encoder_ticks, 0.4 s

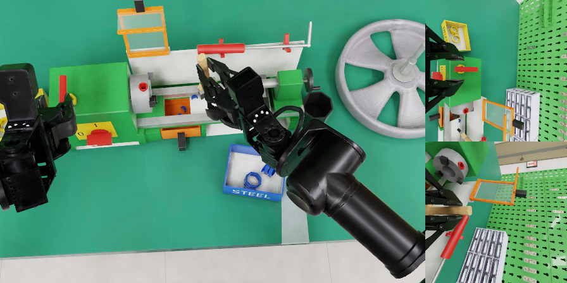R joints -32 -22 49 -93 -38 21 -15, 609 36 214, 83 51 -22, 53 -84 6, 17. L joints -16 49 -5 -121 102 58 64, 513 295 284, 78 4 -63, 6 -100 1, 36. Camera 139 38 1089, 35 -1 -94, -3 -100 0
1686,1794,2610,990,1610,2287,1876,17,1862,2607,1993,667,3209,2705,2779,36

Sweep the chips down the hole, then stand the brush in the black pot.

1785,1915,2595,1019,1709,2199,1591,0,1862,2607,1993,667,3209,2705,2779,36
